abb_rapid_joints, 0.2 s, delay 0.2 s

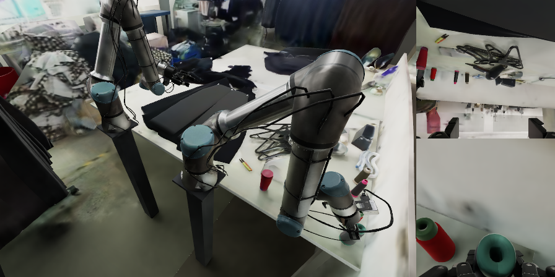R joints 3 -43 125 -205 -79 -196, 215 -884 101, 21 -53 -82, -92 -38 0, 45. L joints 75 -61 142 -231 -141 21, 427 105 352, 32 -89 -31, 94 35 -4, 82. Camera -368 -633 847, 60 46 -66, 61 -79 -1
T_ROB_R: MoveAbsJ [3.0,-42.7,124.8,-205.4,-79.0,-196.1], vmax, fine, tool0;
T_ROB_R: g_MoveTo 45.0;
T_ROB_L: MoveAbsJ [74.6,-61.3,142.0,-230.9,-141.0,21.5], vmax, fine, tool0;
T_ROB_L: g_MoveTo 81.9;

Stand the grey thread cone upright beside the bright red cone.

T_ROB_R: MoveAbsJ [2.9,-38.9,123.5,-208.1,-78.7,-196.3], vmax, fine, tool0;
T_ROB_R: g_MoveTo 4.8;
T_ROB_L: g_MoveTo 82.2;
